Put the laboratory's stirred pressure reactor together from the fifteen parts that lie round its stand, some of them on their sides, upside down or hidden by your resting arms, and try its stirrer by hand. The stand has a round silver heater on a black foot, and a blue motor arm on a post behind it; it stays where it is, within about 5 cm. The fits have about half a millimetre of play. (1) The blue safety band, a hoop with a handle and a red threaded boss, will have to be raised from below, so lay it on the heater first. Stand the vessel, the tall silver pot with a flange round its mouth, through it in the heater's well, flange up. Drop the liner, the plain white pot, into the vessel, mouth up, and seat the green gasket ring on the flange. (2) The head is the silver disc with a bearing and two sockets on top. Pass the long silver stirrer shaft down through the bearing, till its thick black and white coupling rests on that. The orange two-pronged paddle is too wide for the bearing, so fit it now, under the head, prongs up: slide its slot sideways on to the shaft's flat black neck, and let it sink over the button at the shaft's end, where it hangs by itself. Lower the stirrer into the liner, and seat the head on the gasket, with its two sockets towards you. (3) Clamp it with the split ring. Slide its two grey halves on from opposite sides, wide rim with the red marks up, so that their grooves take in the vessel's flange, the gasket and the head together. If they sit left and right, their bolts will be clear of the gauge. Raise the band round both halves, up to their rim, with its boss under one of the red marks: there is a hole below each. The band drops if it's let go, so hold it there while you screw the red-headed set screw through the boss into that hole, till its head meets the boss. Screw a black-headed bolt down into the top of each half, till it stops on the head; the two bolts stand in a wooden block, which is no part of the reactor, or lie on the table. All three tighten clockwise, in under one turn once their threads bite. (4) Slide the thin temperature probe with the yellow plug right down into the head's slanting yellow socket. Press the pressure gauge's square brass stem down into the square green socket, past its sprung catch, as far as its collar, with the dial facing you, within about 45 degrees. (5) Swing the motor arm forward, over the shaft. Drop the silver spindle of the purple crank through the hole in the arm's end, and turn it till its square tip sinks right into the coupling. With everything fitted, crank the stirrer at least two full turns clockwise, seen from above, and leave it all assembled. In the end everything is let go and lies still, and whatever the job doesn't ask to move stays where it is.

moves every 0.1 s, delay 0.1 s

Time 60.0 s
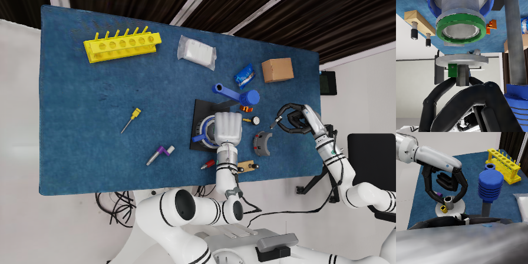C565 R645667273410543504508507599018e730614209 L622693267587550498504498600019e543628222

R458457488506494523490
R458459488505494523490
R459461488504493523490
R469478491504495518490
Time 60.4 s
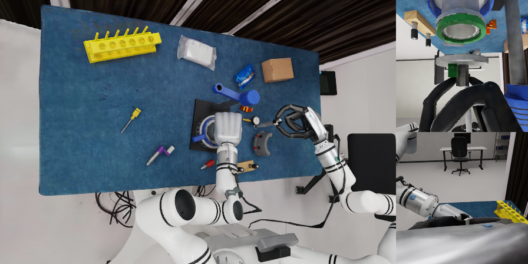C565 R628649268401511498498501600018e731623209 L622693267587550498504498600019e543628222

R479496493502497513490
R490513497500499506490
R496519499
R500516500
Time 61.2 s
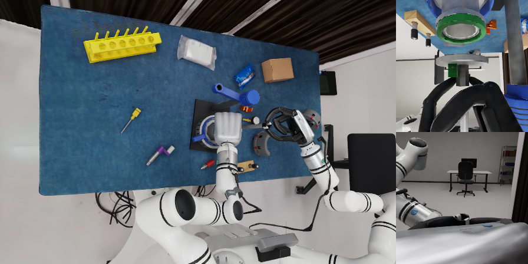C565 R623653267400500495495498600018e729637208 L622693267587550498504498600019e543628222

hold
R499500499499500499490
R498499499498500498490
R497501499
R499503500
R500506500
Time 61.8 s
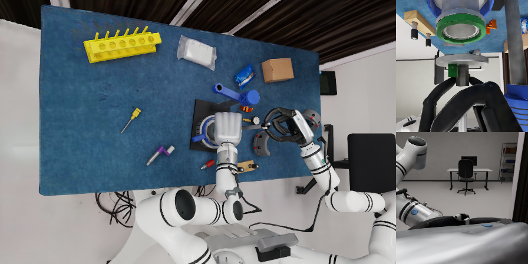C565 R622653267400502495495499600018e728636209 L622693267587550498504498600019e543628222

R500507500
R500508500
R500507500
R500507500
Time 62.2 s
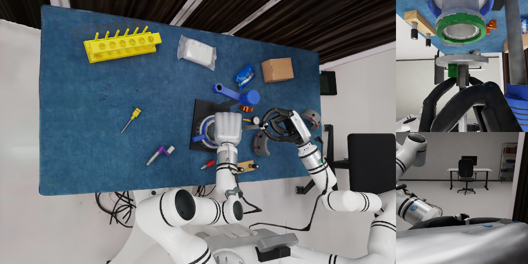C565 R622656267400502495495500600018e728639208 L622693267587550498504498600019e543628222

R500507500
R500507500
R500507500
R500507500
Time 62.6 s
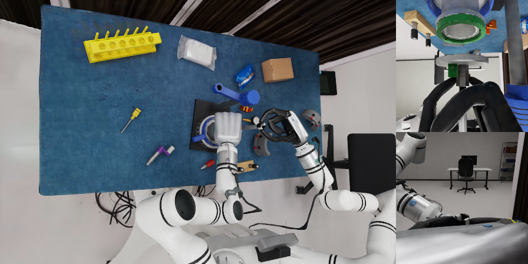C565 R622659267400502495495499600018e728641207 L622693267587550498504498600019e543628222

R500507500
R500507500
R500508500
R500507500
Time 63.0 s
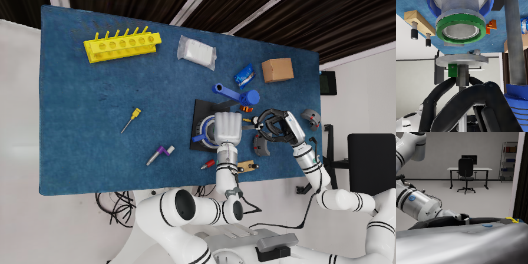C565 R622661267400502495495499600018e728643206 L622693267587550498504498600019e543628222

R500507500
R500507500
R501507500
R500507500
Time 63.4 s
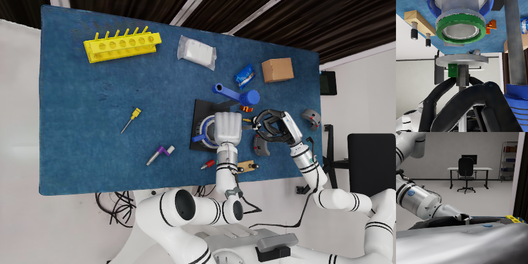C565 R622664267400502495495499600018e728645205 L622693267587550498504498600019e543628222

R500507500
R501508500
R501509500
R501511501
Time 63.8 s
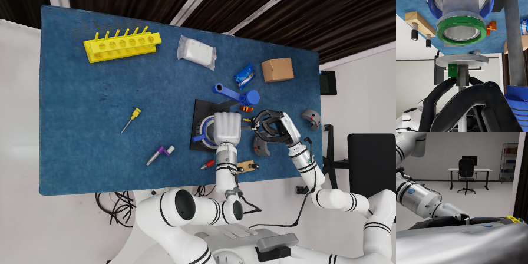C565 R622665267400501495495498600018e728647204 L621693267586550498504499600019e543628222

R502512501 L502498500
R500500500500500500490 L502498500
R500500500500500500490
L499502500
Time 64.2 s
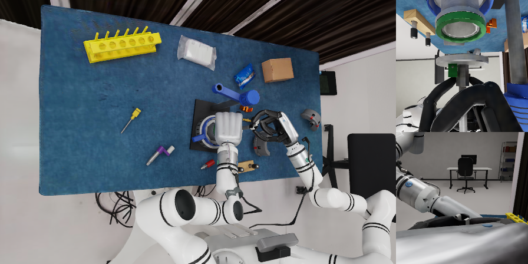C565 R622667267400501495495499600018e727648203 L622692267587549498504497600019e543628222

R500503500 L499502499
L499502499
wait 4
R500503500
R500506500
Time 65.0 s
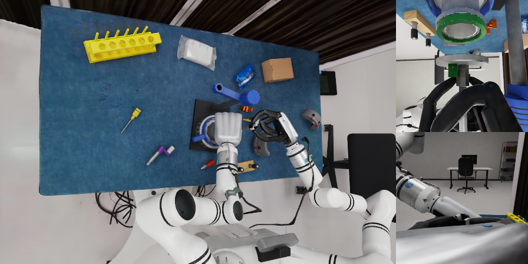C565 R622668267400502495495499600018e727649203 L622693267587550498504498600019e543628222

R501506500
R501506500
R500507500
R500507500
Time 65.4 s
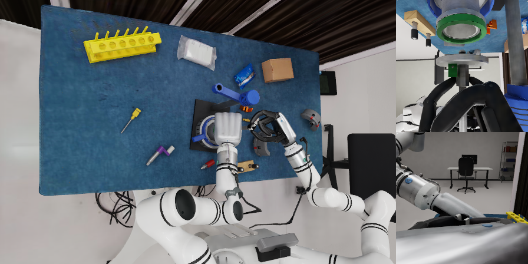C565 R622670267400502495495499600018e727651202 L622693267587550498504498600019e543628222

R500506501
R501507501
R501506500
R501506500
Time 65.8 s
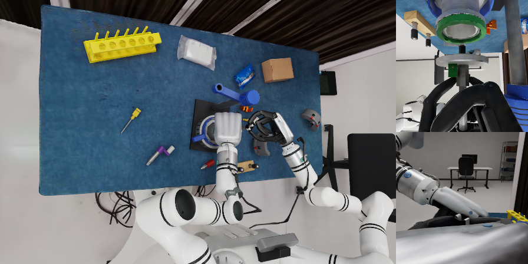C565 R622673267400502495495499600018e727652201 L622693267587550498504498600019e543628222

R500507500
R500506500
R500506500
R500506500
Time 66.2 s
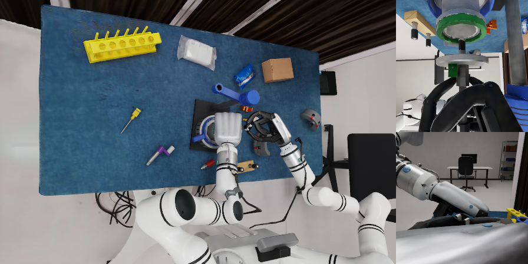C565 R622675267400502495495499600018e726654200 L622693267587550498504498600019e543628222

R501506501
R501506500
R500507500
R500506501
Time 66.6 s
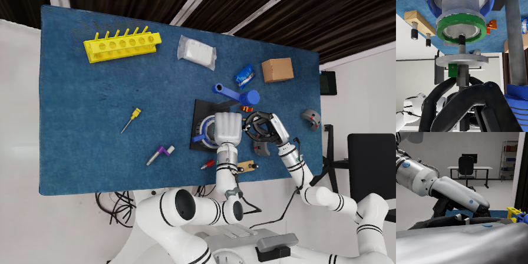C565 R622678267400502495495499600018e726656198 L622693267587550498504498600019e543628222

R500506501
R501507500
R501506500
R501506500
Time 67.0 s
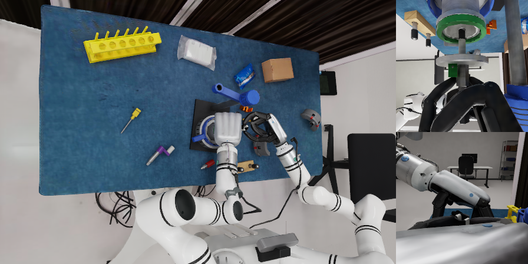C565 R622680267400502495495499600018e725658197 L622693267587550498504498600019e543628222

R500507501
R500507501
R500506500
R501506500
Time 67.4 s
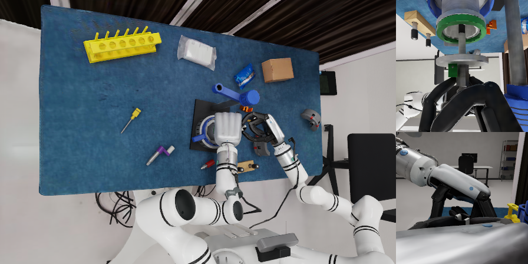C565 R622682267400502495495499600018e725659196 L622693267587550498504498600019e543628222

R501506500
R500503500
hold
hold
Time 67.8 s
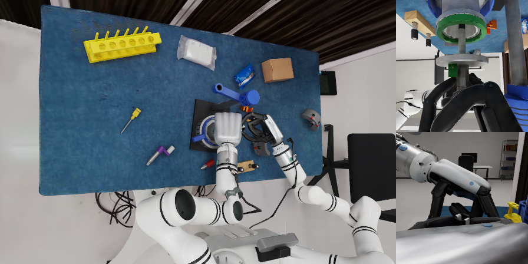C565 R622684267400502495495499600018e724661195 L622693267587550498504498600019e545629222

hold
R500500500500505500490 L500500500499495500490
R500500501500509500490 L500500501499491500490
R500500500499513501490 L501501500500486501490
R500500500500516500490 L501501499500483501490
R500500499500514501490 L501501499500486500490
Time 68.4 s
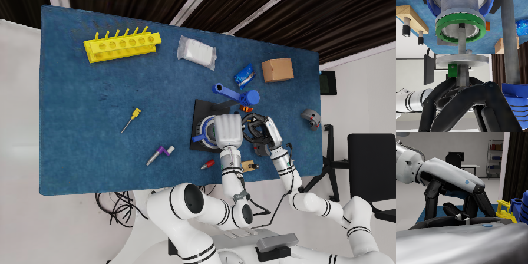C565 R622684267401503512512499599018e719666194 L622693267586550513486498599019e552633224

R500499500499511501490e481511503 L500501499500489500490
R500499500499505501490e491502506 L500501499499494500490
hold
hold
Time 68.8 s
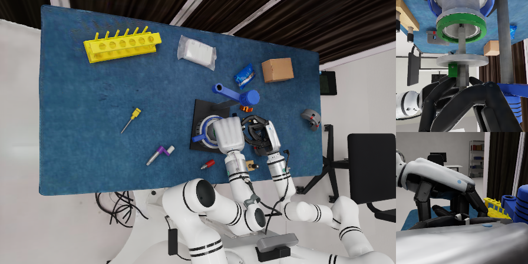C565 R622684267402502521521500598018e713670194 L622693267584550521476499597019e559637225

hold
hold
R500500500501500500519
R500500500501500500519
R500500500500500500514
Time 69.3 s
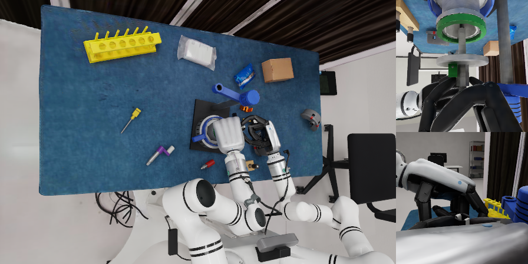C565 R622684268402501521521499598025e713670194 L622693267584550521476499597019e559637225

hold
hold
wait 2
R507500498
R514500497
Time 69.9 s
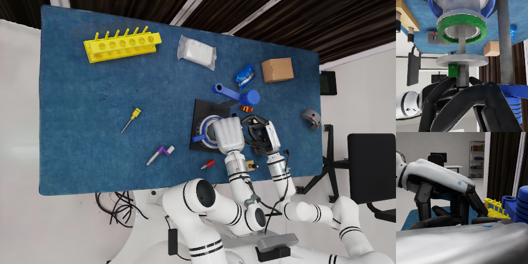C565 R623684267402501521521499598026e715669193 L622693267584550521476499597019e559637225

R523505498499501498500
R528508498499500497500e524484498
R535520506498501492500e525479501 L500487500
R539532513497502487500 L500474500
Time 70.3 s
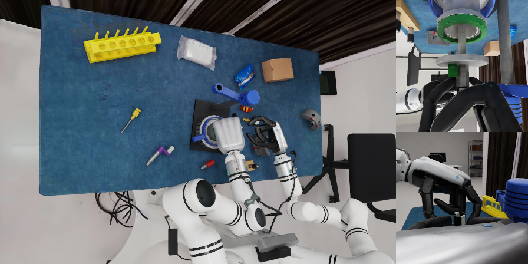C565 R634687268403506522522499598026e722665192 L622692266584550521476500597019e559635225

R542539518496502486500 L500461501501502500490
R543541520496502485500 L500455500501503501490
R543542521495503484500 L501450500501507500490
R542541521495502485500 L502448498500511500490
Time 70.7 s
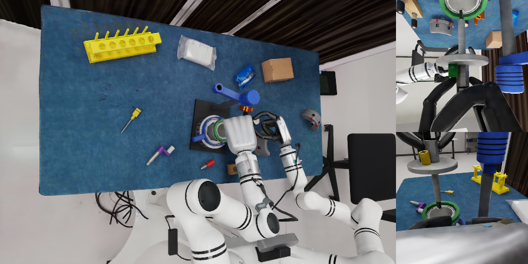C565 R650704276407527524525501597026e727658194 L624674266585550516483499599019e555624225

R541540521496502485500 L501448498500512500490
R541540520496502485500 L501449498500512499490
R535536517496502487500 L502452497500513499490
R533532516497502488500 L502453497500514499490
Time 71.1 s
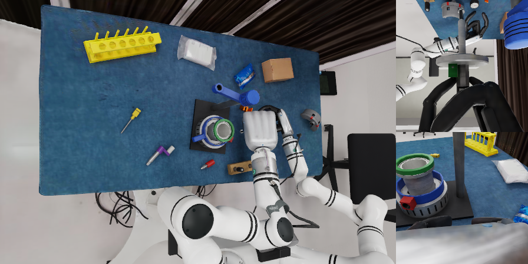C565 R666719284415547525528500596026e727655198 L625654264586551498503499600019e543610220

R525526513497501491500e494496512 L503467496500516499490
R519521510497500492500e494497511 L504479496500518499490
R512513506499500494500 L505493494499520500490
R509508504 L506496494499521499490
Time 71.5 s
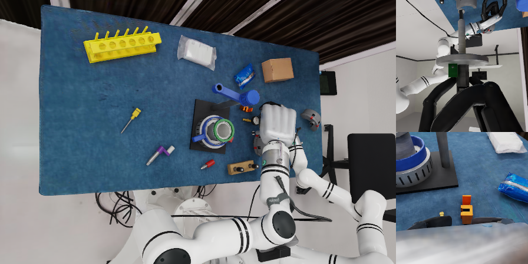C565 R675728289421557525530499595026e725655201 L628645262581553476530498595019e531603211

R502504501 L506499493498521498490
R501502500 L507499494498520497490
L507499494497517498490
L507497495497515497490
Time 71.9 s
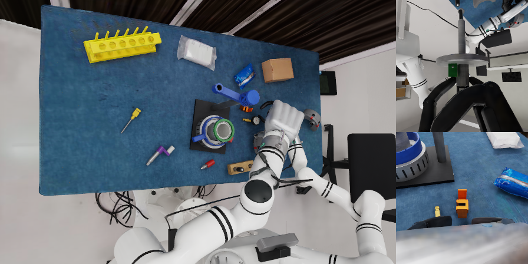C565 R675728289422557525530499595026e725655201 L630646260569554452558499582019e527604207

L508500495497515497490
L509506494495514496490
L508523492495513497490
L508537492495513497490
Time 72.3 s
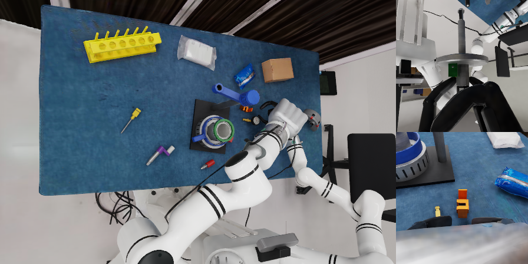C565 R675729289422557525530499595026e725655201 L632650258556555438575498567019e529613211

L507546492496513498490
L507545492496512498490
L507542492496511498490
L507537493496510498490
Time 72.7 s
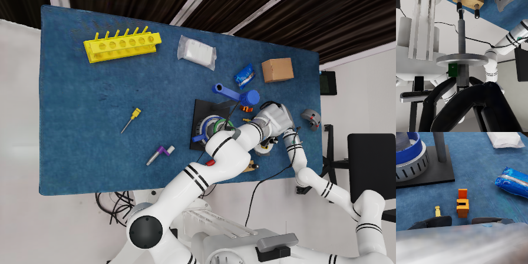C565 R675729289422557525530499595026e725655201 L633669256543555428586500551019e534632215

L506529494496508498490
L506522494497507498490
L505513496498504498490
L504507497498502499490
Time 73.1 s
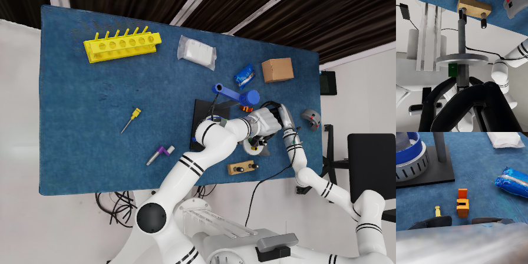C565 R675729289422557525530499595026e725655201 L634680255536553423590500543019e539641216

L503501498
L502498498
L502497499
L502497499
